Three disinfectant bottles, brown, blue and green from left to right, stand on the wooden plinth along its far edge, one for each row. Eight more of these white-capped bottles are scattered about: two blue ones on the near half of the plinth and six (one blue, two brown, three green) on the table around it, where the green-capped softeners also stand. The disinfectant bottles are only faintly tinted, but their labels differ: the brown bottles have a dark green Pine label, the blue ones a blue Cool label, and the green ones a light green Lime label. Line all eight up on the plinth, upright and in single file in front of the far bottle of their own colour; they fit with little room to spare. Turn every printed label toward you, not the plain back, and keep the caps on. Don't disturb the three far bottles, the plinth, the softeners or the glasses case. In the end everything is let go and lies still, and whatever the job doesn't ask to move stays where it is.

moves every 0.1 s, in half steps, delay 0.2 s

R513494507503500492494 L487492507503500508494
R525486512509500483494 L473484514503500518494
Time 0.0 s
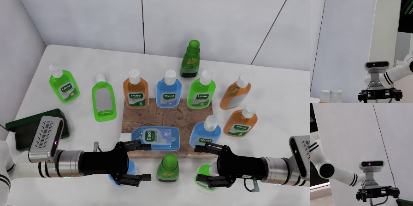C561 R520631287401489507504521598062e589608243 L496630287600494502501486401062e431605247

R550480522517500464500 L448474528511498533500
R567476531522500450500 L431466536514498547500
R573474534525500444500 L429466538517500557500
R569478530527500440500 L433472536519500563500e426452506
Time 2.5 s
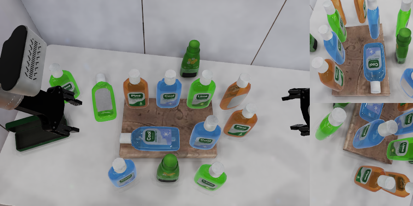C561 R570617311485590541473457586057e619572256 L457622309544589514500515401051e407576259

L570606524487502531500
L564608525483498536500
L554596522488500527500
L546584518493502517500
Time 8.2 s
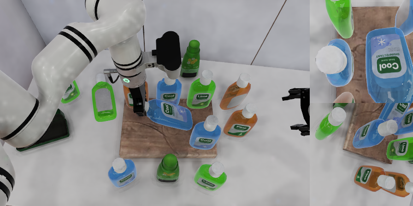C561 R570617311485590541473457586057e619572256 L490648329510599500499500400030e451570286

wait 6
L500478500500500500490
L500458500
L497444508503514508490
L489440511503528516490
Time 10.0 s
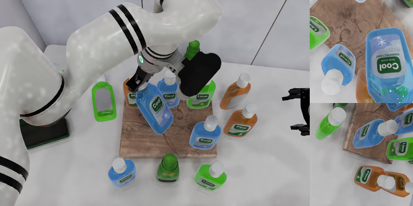C561 R570617311485590541473457586057e619572256 L488627335477594527428502431030e462558289

L529502510537566515490
L539506505539564511490
L548514494539562505490
L557518485538562501490
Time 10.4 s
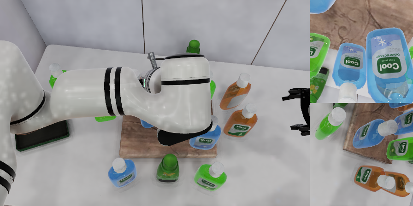C561 R570617311485590541473457586057e619572256 L495627337489576564402501482030e452564288

L553526484530552498490
L547532486524542496490
L530530496516526497490
L516532499508512497490
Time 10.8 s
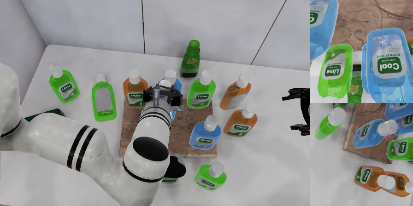C561 R570617311485590541473457586057e619572256 L506632335518560578402502521030e444570285

L508516503504504498490e506500501
L504502502
L504494504
hold
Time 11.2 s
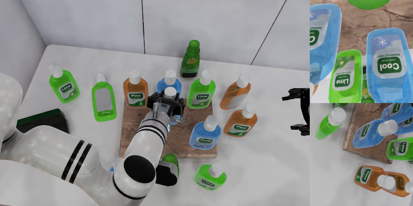C561 R570617311485590541473457586057e619572256 L508637334523558579404502527030e442572284

hold
hold
hold
hold
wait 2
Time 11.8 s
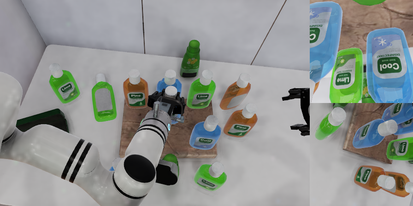C561 R570617311485590541473457586057e619572256 L508636334523557579404502527030e442572284

L501506510
L501510518
L499514516
L499516510
L498514504e506496503
L500512500e506496503
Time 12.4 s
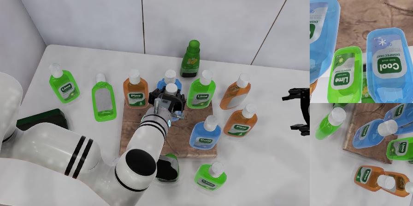C561 R570617311485590541473457586057e619572256 L509639338523557579404502527030e442572284

L500506500498500502517
L500502500498500502517
L500502500500500500512
L496506498
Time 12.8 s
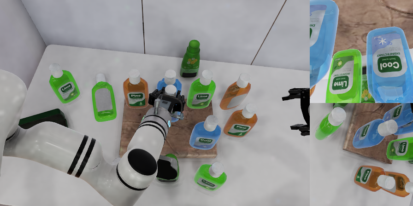C561 R570617311485590541473457586057e619572256 L509640338523557579404502527044e443571285

L496506496
L496506496
L498504496
hold
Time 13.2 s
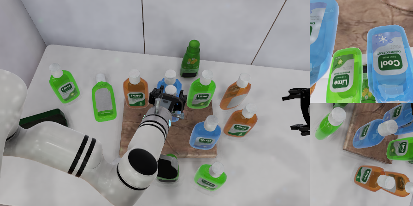C561 R570617311485590541473457586057e619572256 L509640338523557579404502527046e443571285

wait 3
L500478500
L500456500
L485436509498498500500
L467432513494494502500
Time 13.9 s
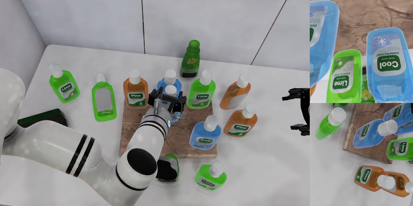C561 R570617311485590541473457586057e619572256 L509636337523558578404502527046e442568285

L426440528486486505510
L395454535480482506510
L373472539478478504506
L371486537476476502500
